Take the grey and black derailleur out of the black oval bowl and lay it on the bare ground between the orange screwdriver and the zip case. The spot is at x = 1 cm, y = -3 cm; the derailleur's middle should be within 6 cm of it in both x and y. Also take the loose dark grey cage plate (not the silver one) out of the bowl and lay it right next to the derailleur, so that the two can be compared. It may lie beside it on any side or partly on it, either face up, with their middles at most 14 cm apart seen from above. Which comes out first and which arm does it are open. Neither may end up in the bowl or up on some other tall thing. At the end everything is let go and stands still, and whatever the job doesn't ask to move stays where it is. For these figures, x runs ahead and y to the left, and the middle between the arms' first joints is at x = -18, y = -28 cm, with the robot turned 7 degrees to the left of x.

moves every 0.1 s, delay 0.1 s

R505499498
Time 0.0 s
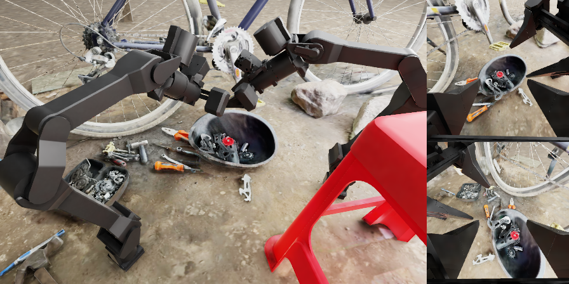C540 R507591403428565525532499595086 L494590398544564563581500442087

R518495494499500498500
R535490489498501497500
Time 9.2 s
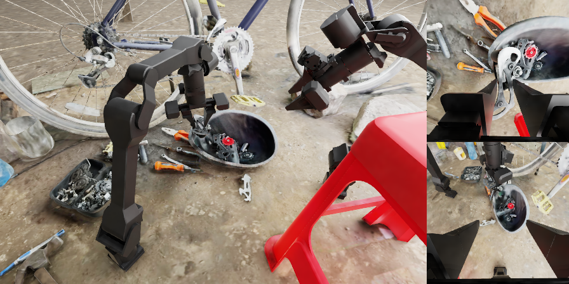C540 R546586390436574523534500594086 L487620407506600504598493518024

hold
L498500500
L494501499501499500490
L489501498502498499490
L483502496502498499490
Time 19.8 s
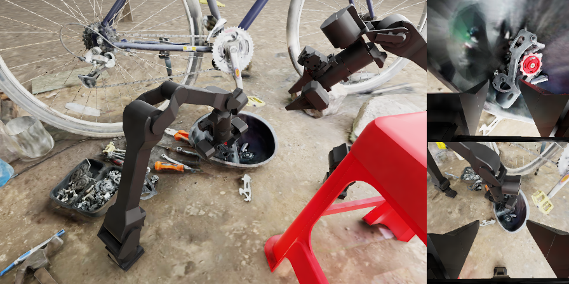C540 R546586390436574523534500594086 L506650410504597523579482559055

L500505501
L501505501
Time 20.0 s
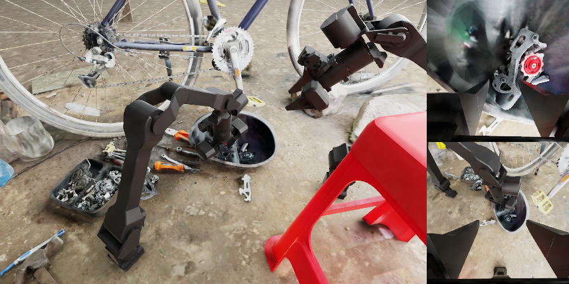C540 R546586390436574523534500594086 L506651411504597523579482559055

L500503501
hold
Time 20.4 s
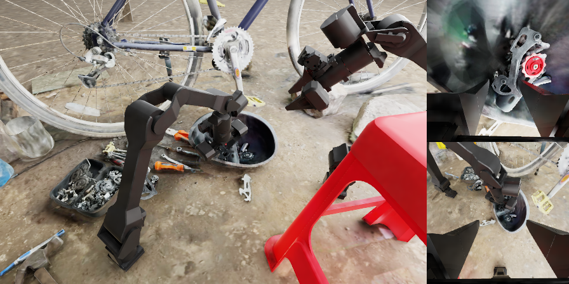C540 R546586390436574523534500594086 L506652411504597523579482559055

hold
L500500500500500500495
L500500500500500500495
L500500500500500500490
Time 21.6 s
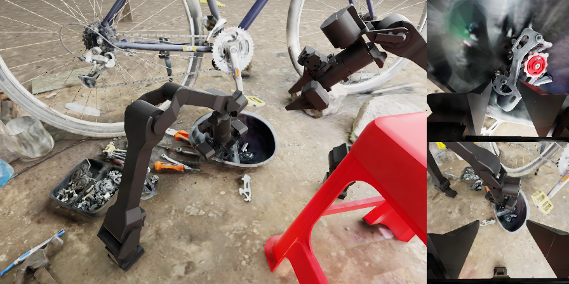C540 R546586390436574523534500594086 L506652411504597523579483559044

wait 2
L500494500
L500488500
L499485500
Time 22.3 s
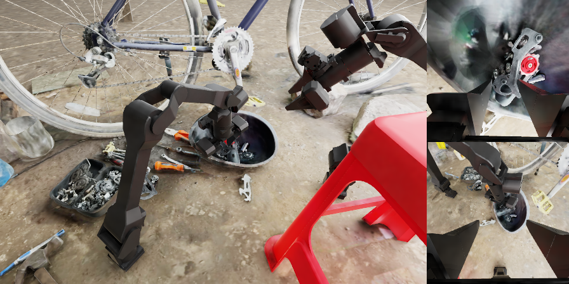C540 R546586390436574523534500594086 L507647411505597523579482559044

L500487499
L500486499
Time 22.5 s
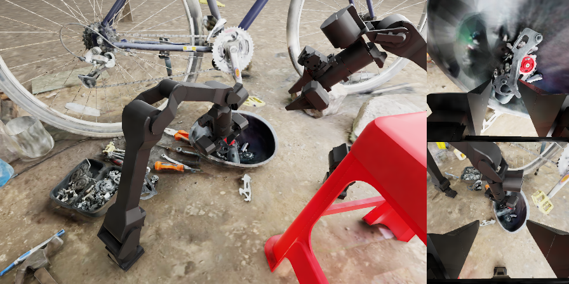C540 R546586390436574523534500594086 L507645411505597523579482559044

L499485499
L499485499
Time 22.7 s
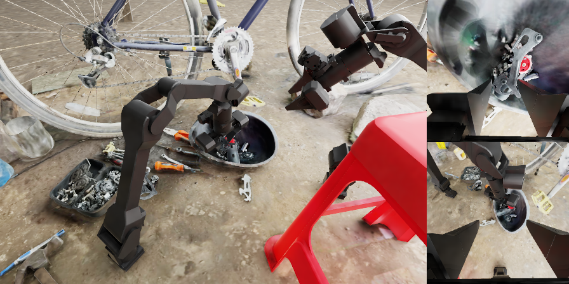C540 R546586390436574523534500594086 L507642411505597523579482559044

L499485499
L499491500
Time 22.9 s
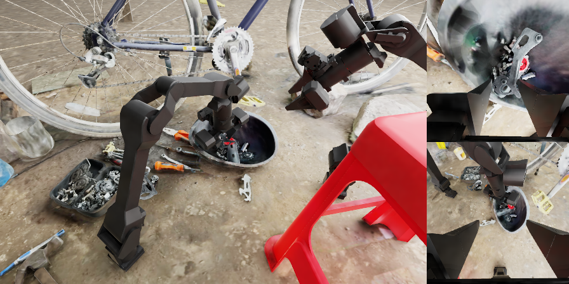C540 R546586390436574523534500594086 L507639411505597523579482559044

L499491500499500501500
L500488499
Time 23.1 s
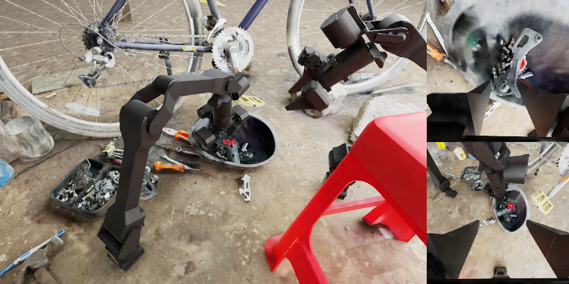C540 R546586390436574523534500594086 L507637411505597523579482559044

L500485499
L499486499
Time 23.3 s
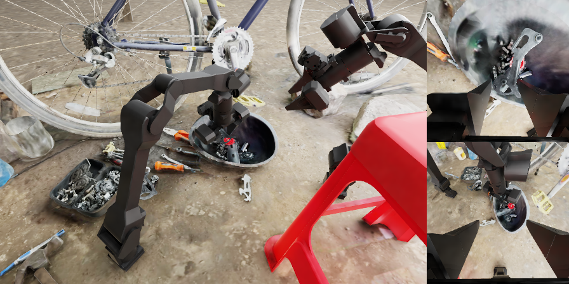C540 R546586390436574523534500594086 L507634411504597522579483559044

L499486499
L499486499
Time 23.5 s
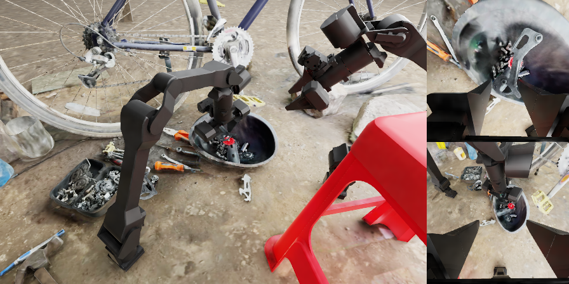C540 R546586390436574523534500594086 L507631411504597522579483559044

L500488498
L498489497
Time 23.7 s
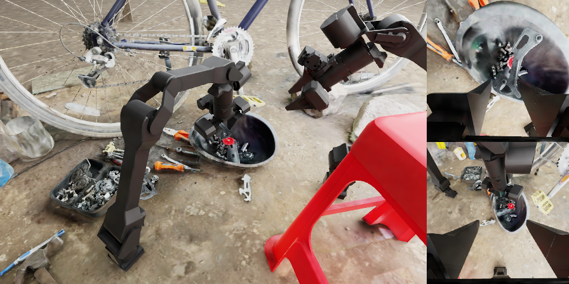C540 R546586390436574523534500594086 L506628411504597523579483559044

L496488495
L495486494499500501500
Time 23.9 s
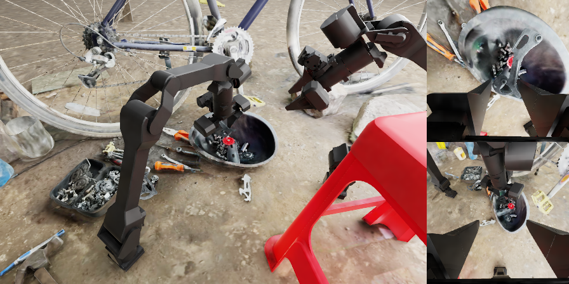C540 R546586390436574523534500594086 L506626410504597522579483559044

L495486494
L495487495
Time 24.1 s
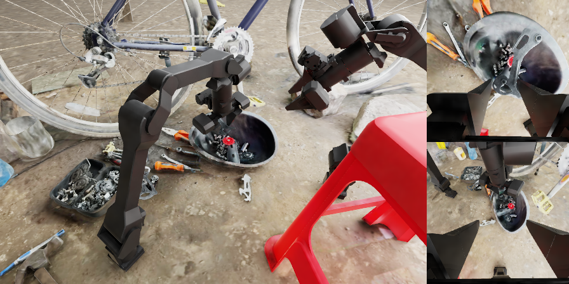C540 R546586390436574523534500594086 L505623409503597522579484559044

L496488495
L497490495
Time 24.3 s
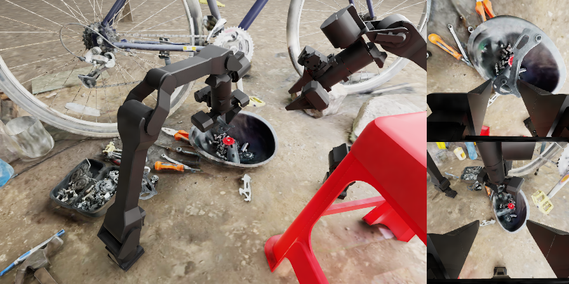C540 R546586390436574523534500594086 L504621408503598522579484559044

L495491494499500501500
L494491493
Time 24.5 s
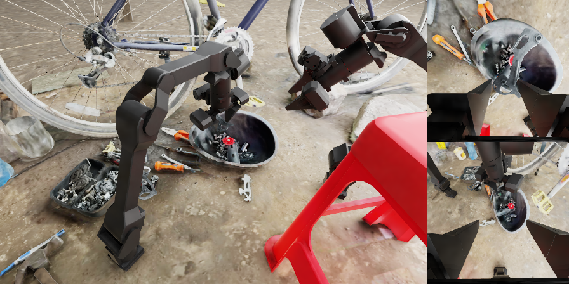C540 R546586390436574523534500594086 L504618407503598522579484559044

L493489491
L493489491
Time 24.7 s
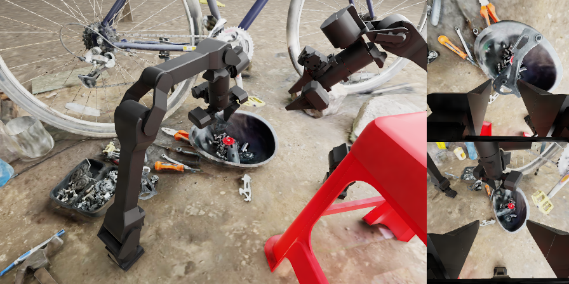C540 R546586390436574523534500594086 L502616406503598521579485559044

L492490492499500501500
L493491491
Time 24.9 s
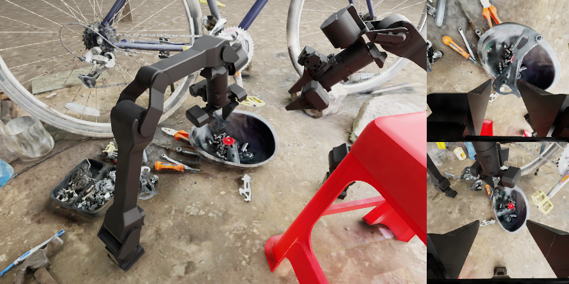C540 R546586390436574523534500594086 L501614405503598521579485559044

L494492493
L497496496
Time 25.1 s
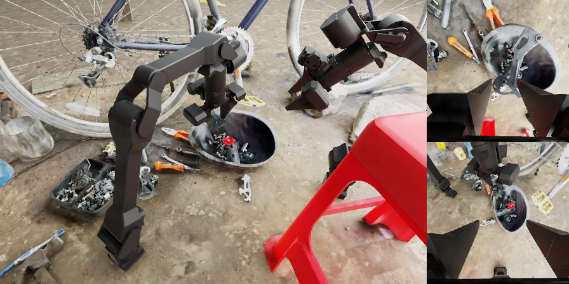C540 R546586390436574523534500594086 L500612403502598521579486559044

hold
hold
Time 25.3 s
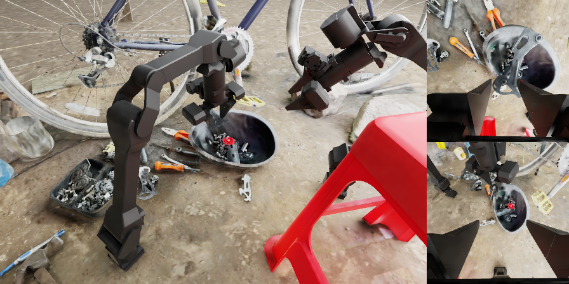C540 R546586390436574523534500594086 L499611403502598521579486559044

hold
L499502499
L497506497498500501500
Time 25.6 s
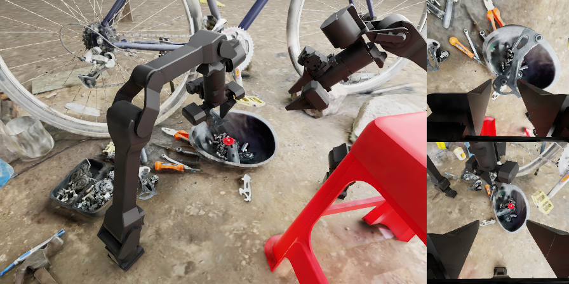C540 R546586390436574523534500594086 L499611402502598521579486559044

L494511494
L491516491498500502500
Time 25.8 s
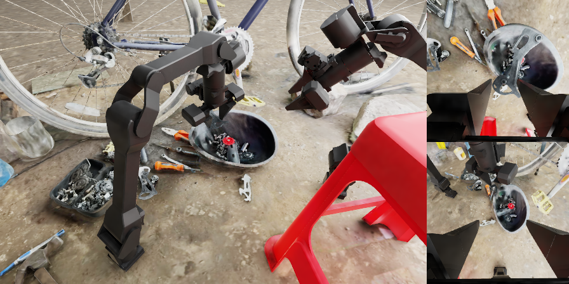C540 R546586390436574523534500594086 L498613402501598520579487560044

L488521487497500503500
L485526484496500504500
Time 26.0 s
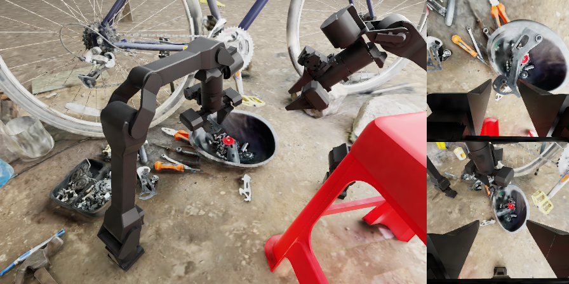C540 R546586390436574523534500594086 L496616399500598518580489560044

L482530480496501504500
L479533477496501504500
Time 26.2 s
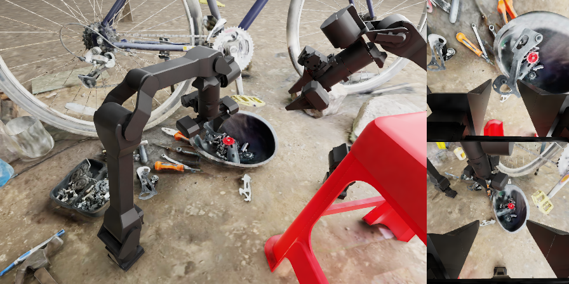C540 R546586390436574523534500594086 L493621396497599515580493560044

L477534474496501504500
L475535472496500504500
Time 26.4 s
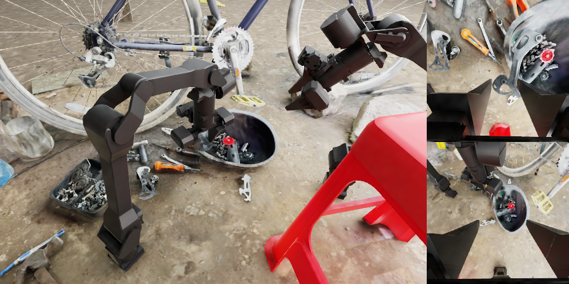C540 R546586390436574523534500594086 L489628391495599513581497559044

L474536470495500504500
L474535469495500504500
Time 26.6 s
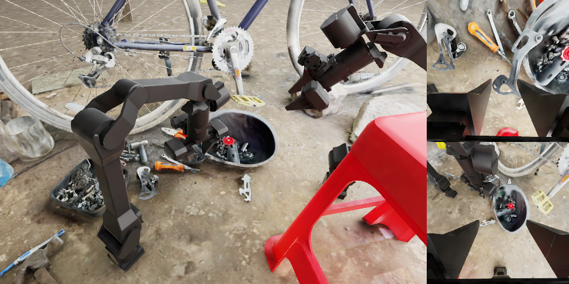C540 R546586390436574523534500594086 L483635385492599510581501559044

L474533469496501504500
L476530471497501503500
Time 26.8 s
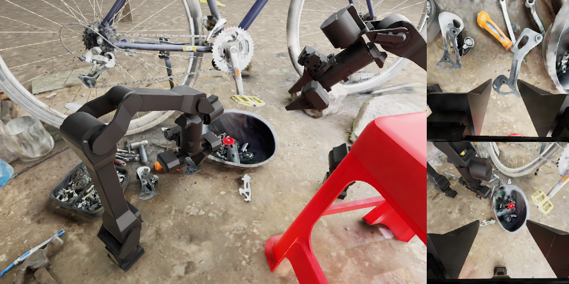C540 R546586390436574523534500594086 L478641379489599506581505559044

L478527474497501503500
L482522478497500502500
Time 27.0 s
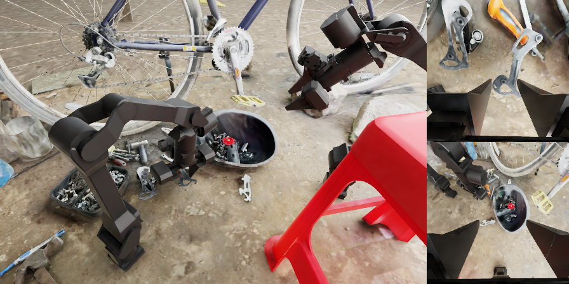C540 R546586390436574523534500594086 L473647373487599505581508558044

L486516483498500502500
L491509490
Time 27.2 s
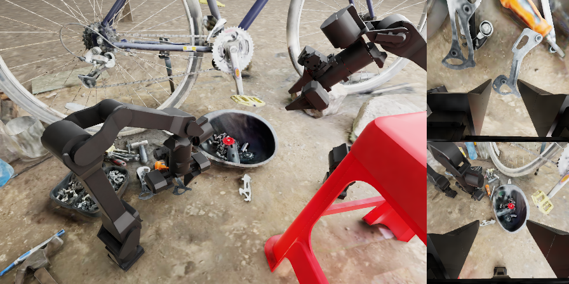C540 R546586390436574523534500594086 L469651369486599503581510558044

L496504496
hold
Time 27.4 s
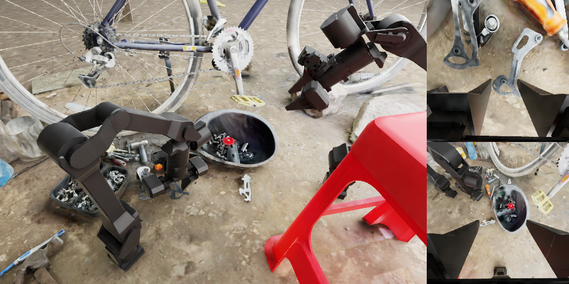C540 R546586390436574523534500594086 L468652367485599502581511558044

hold
hold
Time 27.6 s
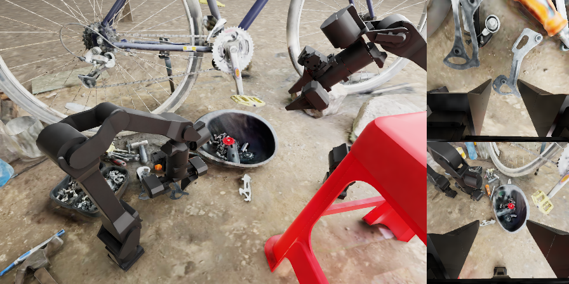C540 R546586390436574523534500594086 L468652367485599502581511558044

hold
L500503500
L500505500
L500506500
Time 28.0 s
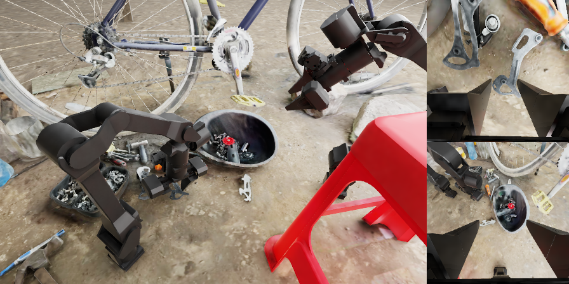C540 R546586390436574523534500594086 L468653367485599503581511558044

L500505500
L500505500
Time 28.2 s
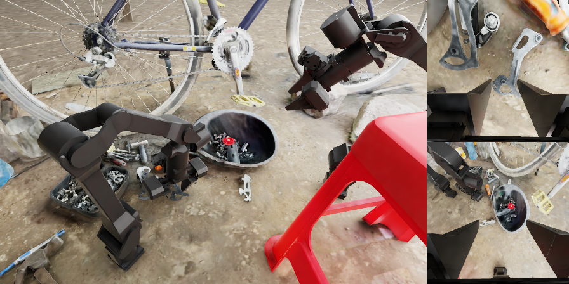C540 R546586390436574523534500594086 L468654367485599503581511558044

L500505500
L500505500
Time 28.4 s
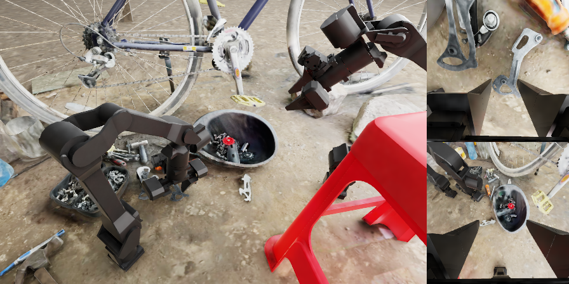C540 R546586390436574523534500594086 L468655367485599503581511558044

L500504500
L500504500
